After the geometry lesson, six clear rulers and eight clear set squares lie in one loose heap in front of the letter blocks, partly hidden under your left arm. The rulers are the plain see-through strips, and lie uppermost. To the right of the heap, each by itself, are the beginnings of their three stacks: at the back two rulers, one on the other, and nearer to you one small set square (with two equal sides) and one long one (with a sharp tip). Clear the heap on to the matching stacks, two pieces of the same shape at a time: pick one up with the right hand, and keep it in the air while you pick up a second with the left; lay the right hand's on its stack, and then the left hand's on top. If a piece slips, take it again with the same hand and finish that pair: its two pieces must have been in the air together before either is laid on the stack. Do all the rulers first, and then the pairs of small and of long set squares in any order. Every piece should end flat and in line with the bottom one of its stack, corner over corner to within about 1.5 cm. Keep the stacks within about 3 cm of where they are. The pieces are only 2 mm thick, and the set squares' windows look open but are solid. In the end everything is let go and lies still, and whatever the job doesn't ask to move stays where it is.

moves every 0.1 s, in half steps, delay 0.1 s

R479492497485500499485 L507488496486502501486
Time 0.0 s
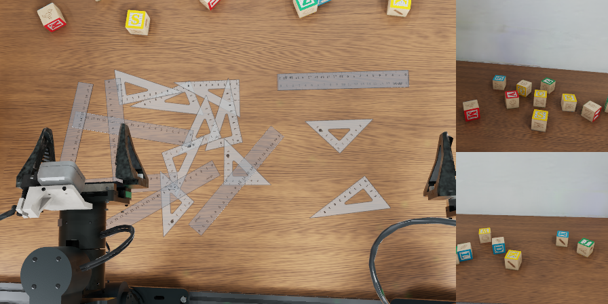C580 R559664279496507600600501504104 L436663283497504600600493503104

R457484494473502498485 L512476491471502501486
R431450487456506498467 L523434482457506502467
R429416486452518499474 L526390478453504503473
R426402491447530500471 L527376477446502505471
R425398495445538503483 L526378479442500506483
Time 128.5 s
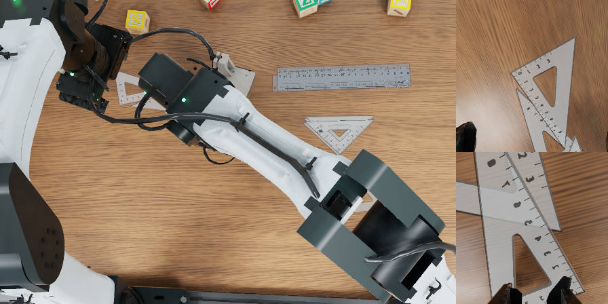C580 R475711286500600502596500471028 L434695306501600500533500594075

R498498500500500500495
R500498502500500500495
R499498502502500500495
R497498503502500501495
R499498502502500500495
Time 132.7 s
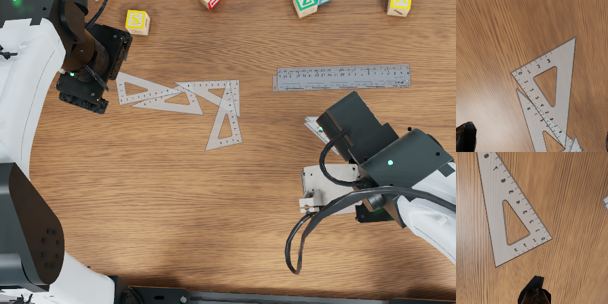C580 R530697266504600503489497599000 L434695306501600500533500594075

R507502488500494502500
R507502488
R507502486
R504502491
R503502495
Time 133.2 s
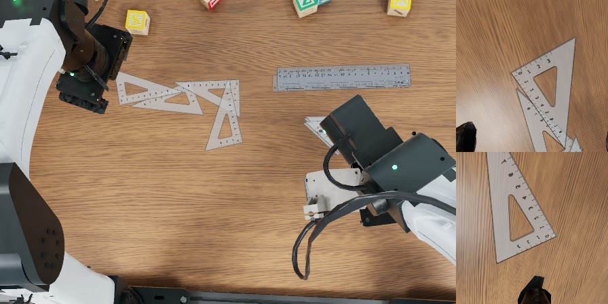C580 R531697265504600504485497599000 L434695306501600500533500594075

hold
hold
hold
hold
R482500504499516502511
R467498510499532502511
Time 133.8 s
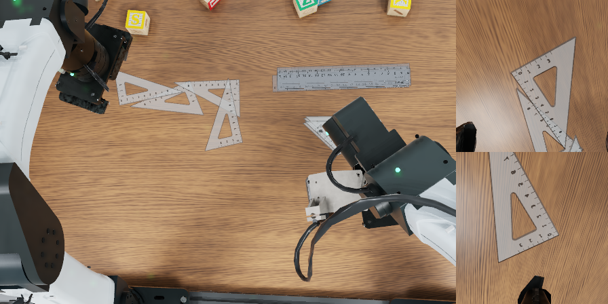C580 R531697264504600504486497599002 L434695306501600500533500594075

R443496522499558504528
R419492533499578506521
R404488539499596506532
R400488536497606507523
R397490534497612507532
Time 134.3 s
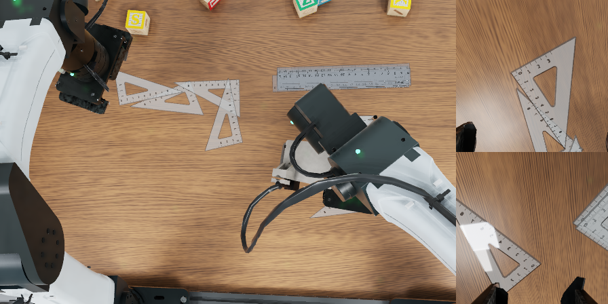C580 R520697270504600504522495597048 L434695306501600500533500594075

R399492532497616507522
R399492532497616507510
R401492532497618507500
R399492532497618507500
R398494530497618507500
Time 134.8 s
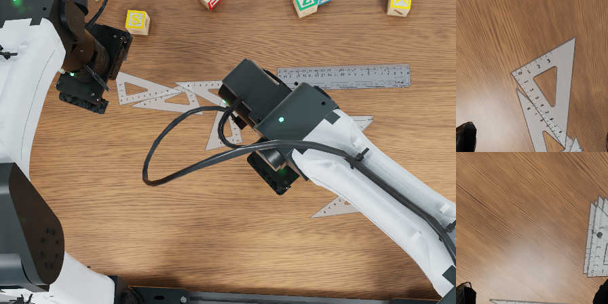C580 R501695278502600503578497563074 L434695306501600500533500594075

R398496530499616506500
R398498530499616504500
R409500525499606504500
R421502521499594504500
R442504514499574502500
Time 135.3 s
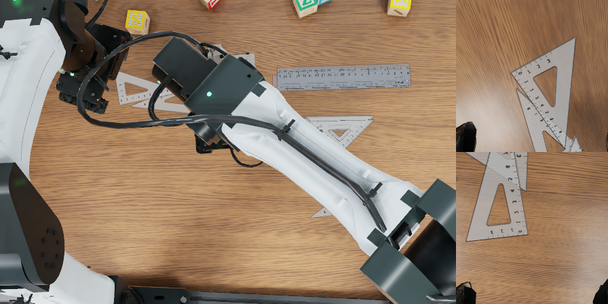C580 R482693285500600503600500502074 L434695306501600500533500594075

R451504511498560500500
R468506503498538499500
R477510499500524498500
R486510495500512498500
R488510495500506498500
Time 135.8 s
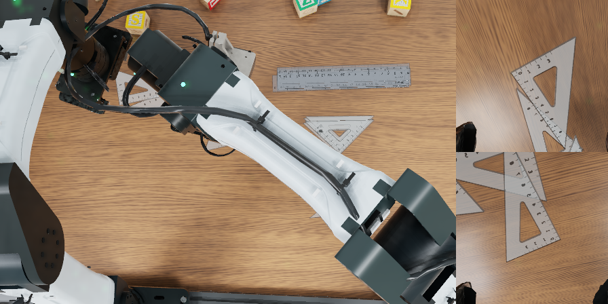C580 R477692287499600503596502473074 L434695306501600500533500594075

R488510495
R490510494
R489508496
R494506499
hold
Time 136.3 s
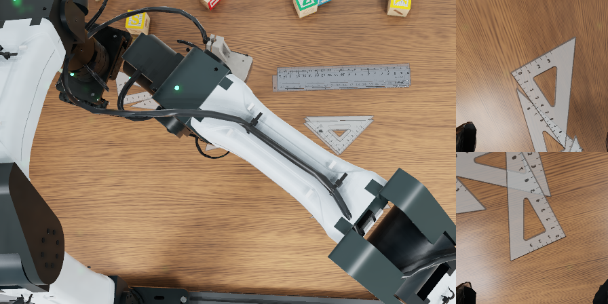C580 R475694286500600503596501471074 L434695306501600500533500594075

hold
hold
hold
hold
R502528500
R502556500
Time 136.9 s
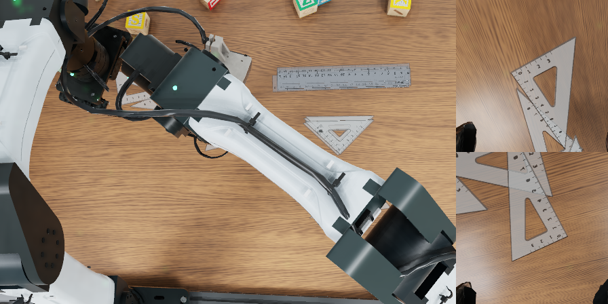C580 R475694287500600503596501471074 L434695306501600500533500594075

R507578496
R516588490494500493500
R516578490494500493500
R515566492495500495500
R513550493
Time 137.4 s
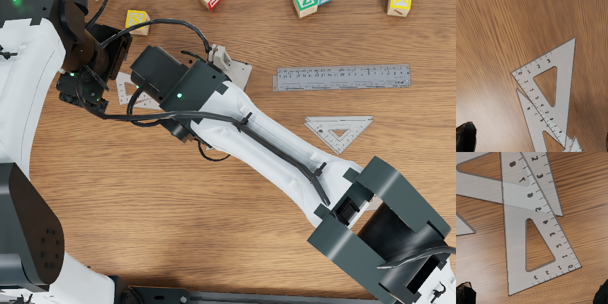C580 R474706287499600503596502471074 L434695306501600500533500594075

R513542493
R513530493
R513522493
R513518493
R511516493
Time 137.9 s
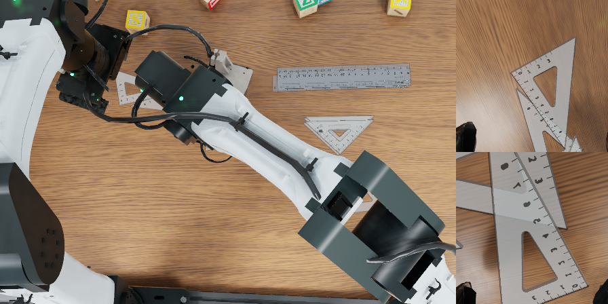C580 R474710287500600503596501471074 L434695306501600500533500594075

R513516493498500499495
R511516493498500499495
R511510495498500499495
R504502501500500500495
R502500501500500500495
R500498502500500500495
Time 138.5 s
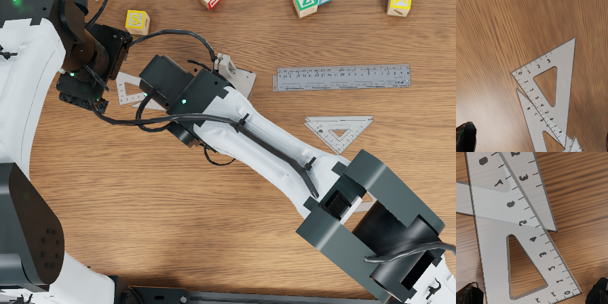C580 R476712286501600502596500471066 L434695306501600500533500594075

R500498502500500500495
R500498500500500500495
R500498500500500500495
R500498500500500500495
R500498500500500500495
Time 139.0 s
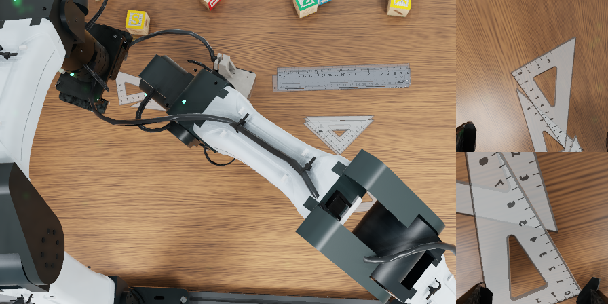C580 R476712286501600502596500471057 L434695306501600500533500594075

R500500500500500500495
R500498500500500500495
R500498500500500500495
R500500500500500500495
R500500500500500500495
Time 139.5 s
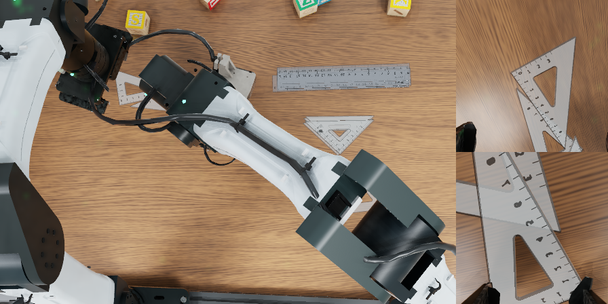C580 R476712286501600502596500471050 L434695306501600500533500594075

R500500500500500500495
R500500500500500500495
R500500500500500500495
R500500500500500500495
R500500500500500500495
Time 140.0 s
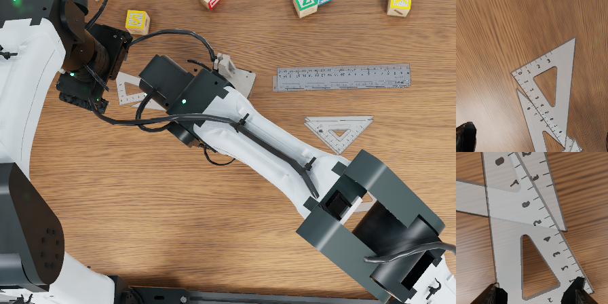C580 R476712286501600502596500471042 L434695306501600500533500594075

R500500500500500500495
R500500500500500500495
R500500500500500500495
R500500500500500500495
R500500500500500500495
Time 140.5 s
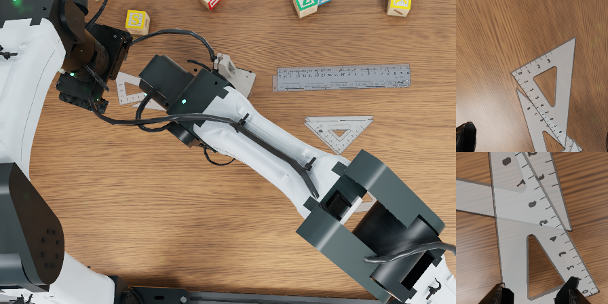C580 R476712286501600502596500471036 L434695306501600500533500594075

R500500500500500500495
R500500500500500500495
R500500500500500500495
R500500500500500500495
R500500500500500500495
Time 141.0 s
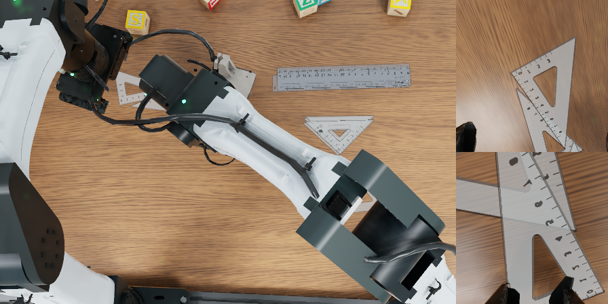C580 R476712286501600502596500471030 L434695306501600500533500594075

R502500500500500500495
R500500500500500500495
R502500500500500500495
R500500500500500500495
R502500500500500500495
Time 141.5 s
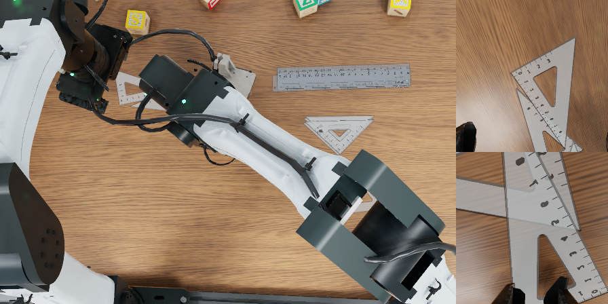C580 R475712286501600502596500471025 L434695306501600500533500594075

R500500500500500500495
R500500500500500500495
R500500498500500500495
R502500500500500500495
R502500500500500500495
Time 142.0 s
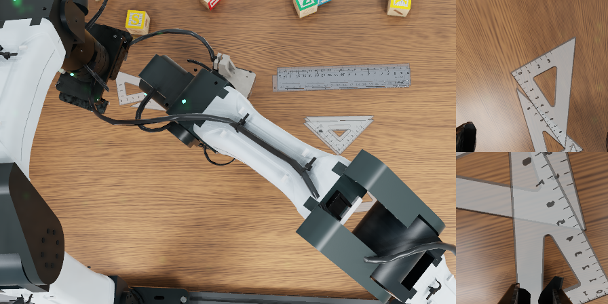C580 R475712286501600502596500471019 L434695306501600500533500594075

R502500500500500500495
R501500498500498500495
R501500498500498500495
R501500498500500500495
R501500498500500500495
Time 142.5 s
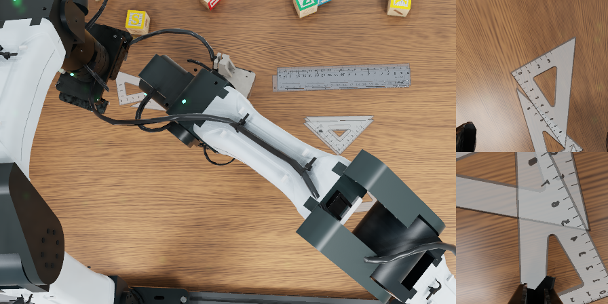C580 R475712286500600502596500471011 L434695306501600500533500594075

R502500500500500500495
R502500500500500500495
hold
hold
hold
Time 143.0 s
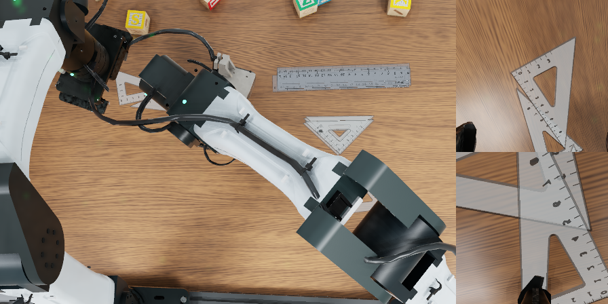C580 R475712286500600503596501471000 L434695306501600500533500594075

R502492500
R501484498
R500482500
R500482500
R499480502
R497476503
R497464503
R495454503
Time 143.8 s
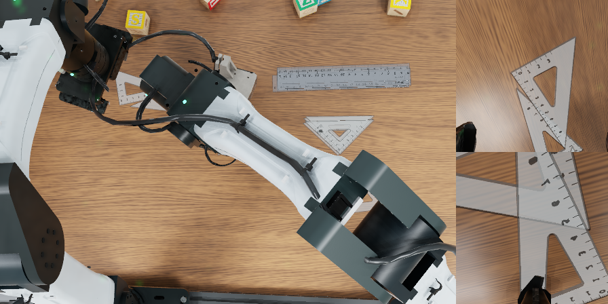C580 R476712285502600501596499471000 L434695306501600500533500594075

R488438509503500505500
R481422515506500509500
R472404521509500512540
R471396523511500514540
R469404524512500516540
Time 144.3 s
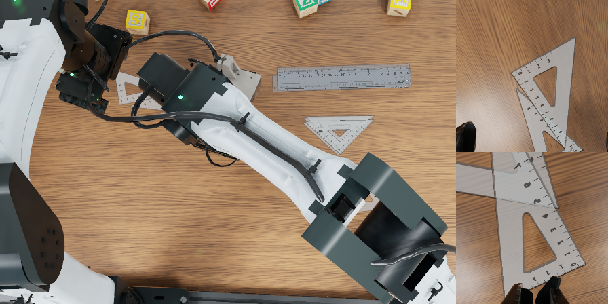C580 R479706284507600497595493471028 L434695306501600500533500594075

R471416523511500514536
R476436520509500512525
R477450518509500512508
R481458515509500510500
R483458514507500511500
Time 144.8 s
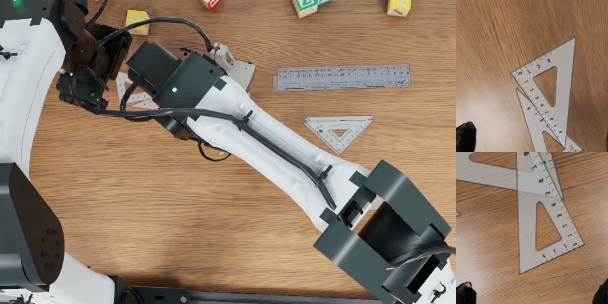C580 R477700285505600499596495471074 L434695306501600500533500594075

R483458514509500510500
R481458515509500510500
R484464512506500509500
R490474509503500505500
R497488503
hold
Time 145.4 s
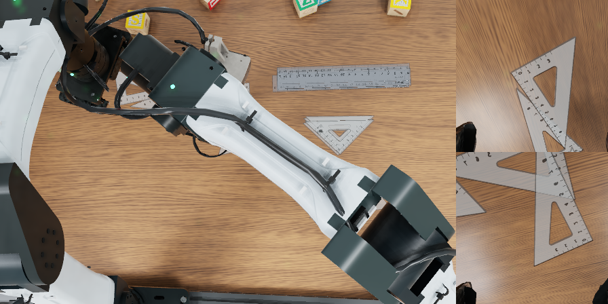C580 R475695287500600502596500471074 L434695306501600500533500594075

hold
hold
R509514494
R518528490
R533550482
R539566481495498497500
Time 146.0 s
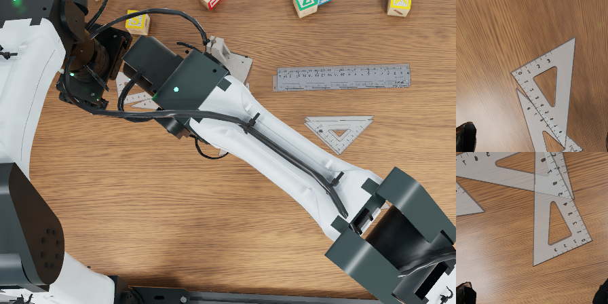C580 R476696286499600504596502471074 L434695306501600500533500594075

R537566483493498496500
R530560487495498495500
R519554492
R513552493
R511550493
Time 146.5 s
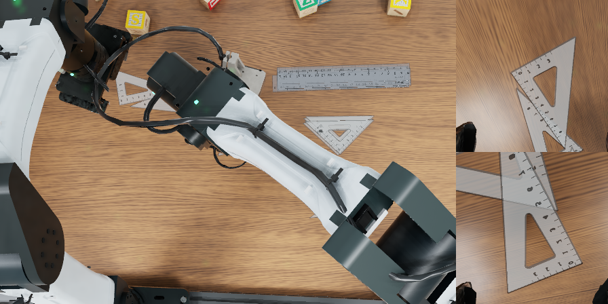C580 R479705285499600502596501472074 L434695306501600500533500594075

R513552493495500495500
R514546490495500495500
R516542490492500494500
R518540490492500494500
R516538490492500494500
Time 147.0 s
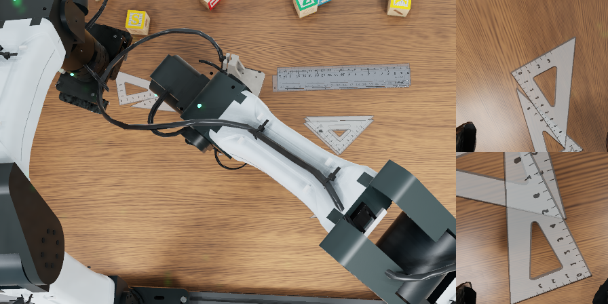C580 R479708285498600504596503472074 L434695306501600500533500594075

R516538490494502493500
R516538490494502493500
R514532490494502493500
R509526494495500495500
R507520496
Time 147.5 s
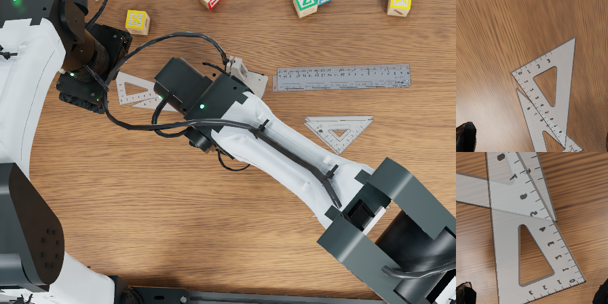C580 R480710284499600502596501472074 L434695306501600500533500594075

R503512497
hold
hold
hold
R500504498
R500508498
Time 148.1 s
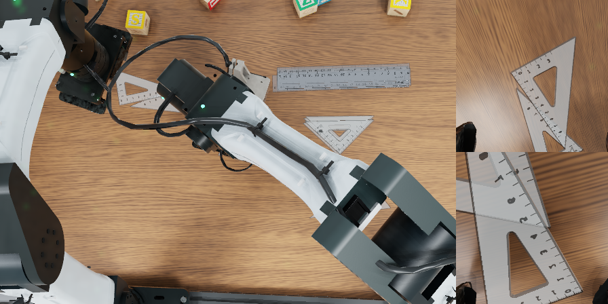C580 R481712284500600501596500472074 L434695306501600500533500594075

R501508498
R501506498
R501506498
R501506498
R501506498500500498495
R501506498500500498495
R501506498500500498495
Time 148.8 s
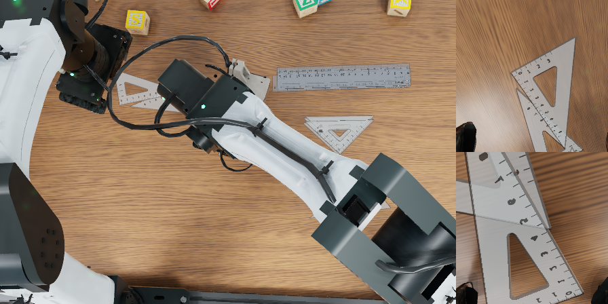C580 R481712284500600501596500472071 L434695306501600500533500594075

R500506498500500498495
R500506498500500500495
R500506498500500500495
R500504498500500500495
R498504499500500500495
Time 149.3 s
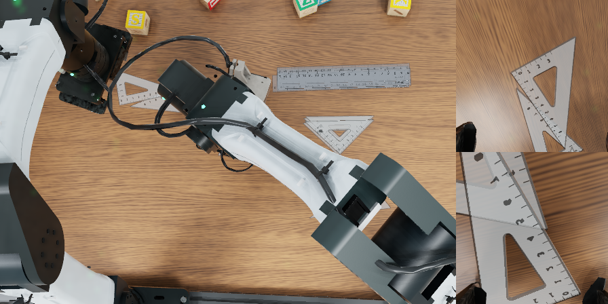C580 R481712284501600501596499472063 L434695306501600500533500594075

R498504499500500500495
R498504499500500500495
R498504499498500500495
R498504499498500500495
R497504497498500500495
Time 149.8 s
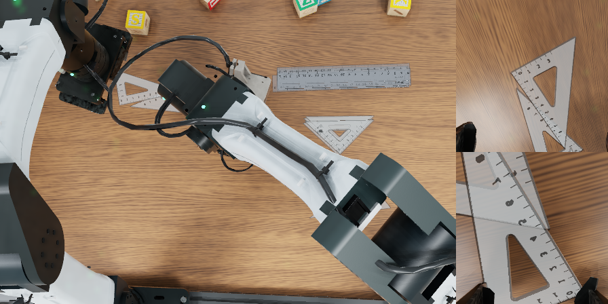C580 R481712284501600501596499472056 L434695306501600500533500594075

R497504497498500500495
R497504497498500500495
R497504497498500500507
R497504497
R497504497
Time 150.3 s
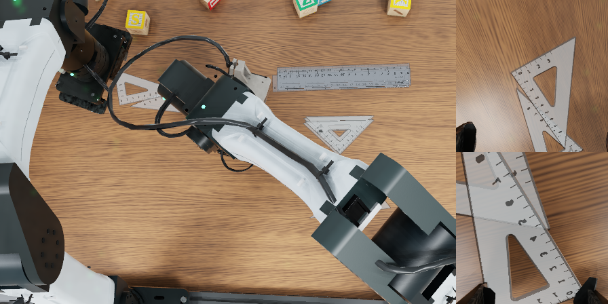C580 R481712284501600501596499472055 L434695306501600500533500594075

R498504499
R498504499
R498504499
R498504499
R498504499
R498498500
R497492503
R497480503
R495466503
R493442504
R488420509
R496412509506488507500
R506408507508478508500
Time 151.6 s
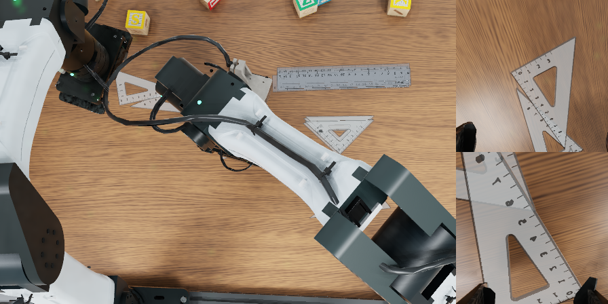C580 R483709282504600497596495472055 L434695306501600500533500594075

R524414498508448508500
R536418496509426510500
R556434485506406509500
R567452478505398505500
R572462475506392507500
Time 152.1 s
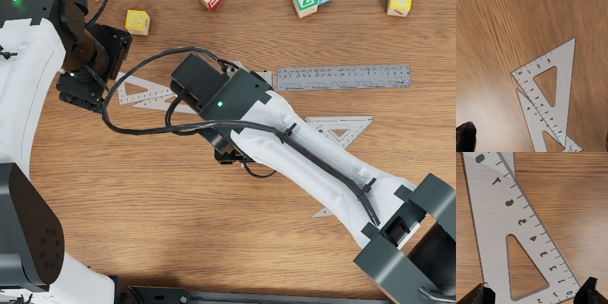C580 R492701278504600497599496514055 L434695306501600500533500594075

R574464472506390507500
R579466471506388507500
R581470471506388509500
R583476470506386509500
R583478468506386507500
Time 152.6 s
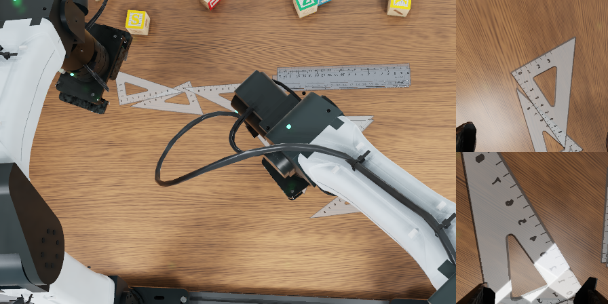C580 R509700272504600497575499566055 L434695306501600500533500594075

R581480469508384506500
R579482469508384506500
R568482476508396506500
R556482483508406506500
R537482489508424506500
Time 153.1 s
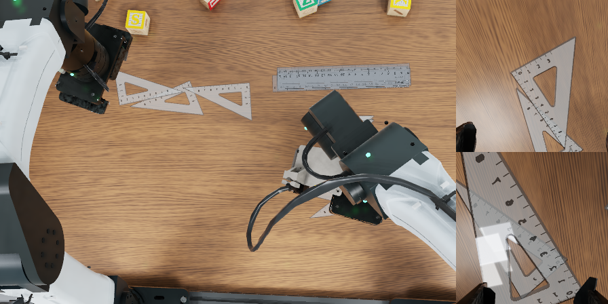C580 R526701264503600497520502598055 L434695306501600500533500594075

R525482494508440506500
R512482499505460505500
R502484501505478505500
R499484502505488505500
R499484502505494505500
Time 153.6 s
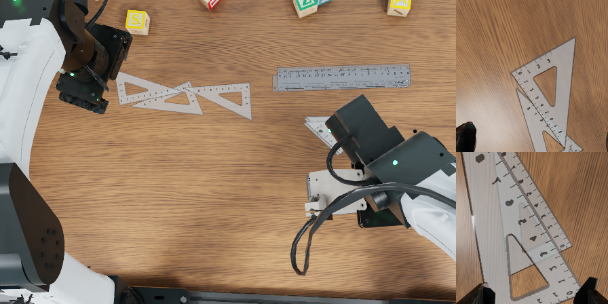C580 R531700263502600498491502600055 L434695306501600500533500594075

R499484502505496505500
R499484502505498505500
R498486500
R500492498
hold
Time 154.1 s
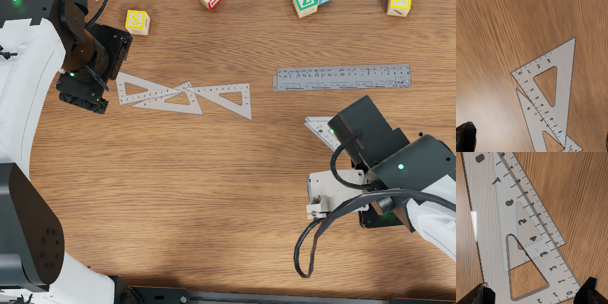C580 R531699263500600501489499599055 L434695306501600500533500594075

hold
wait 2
L500526500
L499554502
L499574496
L499584488492500500500
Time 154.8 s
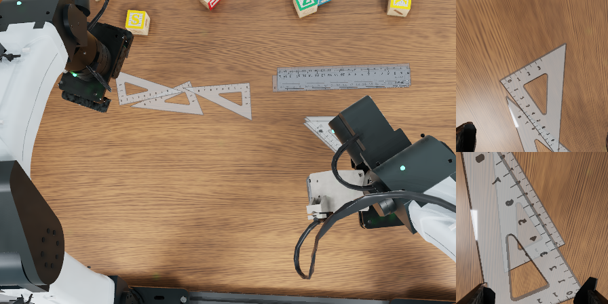C580 R530698263499600501489499599055 L434698308501600504533496594075

L500582484489500498500
L500574484489500498500
L501558485489500498500
L499550486492500500500
L499538486492500500500
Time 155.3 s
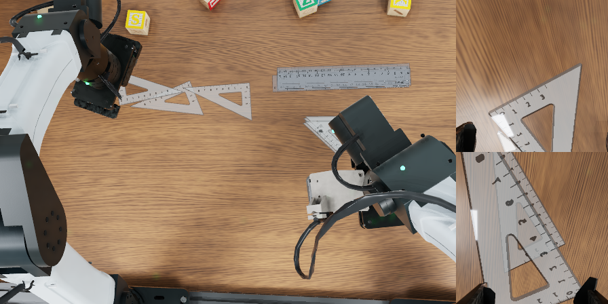C580 R530698263499600501489499599055 L434709308501600503533497594075

L499530486492500500500
L499526488492500500500
L499524488492500500500
L499524488492500500495
L499524488492500500495
L500520490494500499495
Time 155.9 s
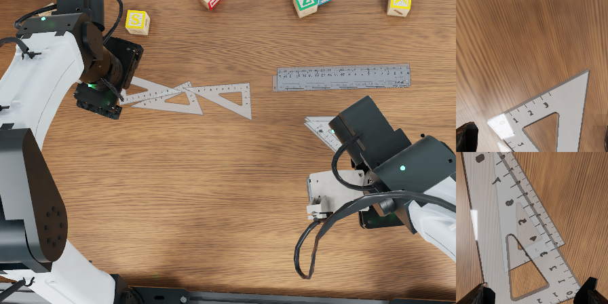C580 R530698263499600501489499599055 L434711307501600502533498594072

L501512494496500499495
L500504498500500500495
L498500500500500500495
L498500500500500500495
L500500500500500500495
